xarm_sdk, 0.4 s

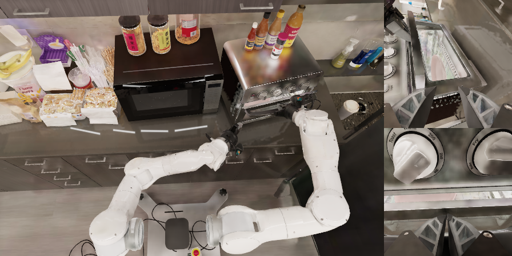R 546 -502 221, 78 15 -61, 18 -98 -1, 0. L 445 -302 185, 68 -62 -39, -29 27 -92, 32. Camera -48 -46 1143, 46 -3 -89, -4 -100 1
right.set_servo_cartesian([545.8, -501.7, 220.9, -178.9, -52.3, 9.3])
right.set_gripper_position(0)
left.set_servo_cartesian([445.3, -301.7, 185.2, -113.0, 0.2, -132.3])
left.set_gripper_position(349)

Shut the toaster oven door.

right.set_servo_cartesian([556.9, -500.5, 226.2, -180.0, -52.0, 10.2])
left.set_servo_cartesian([445.3, -301.7, 185.1, -113.0, 0.2, -132.3])
left.set_gripper_position(359)
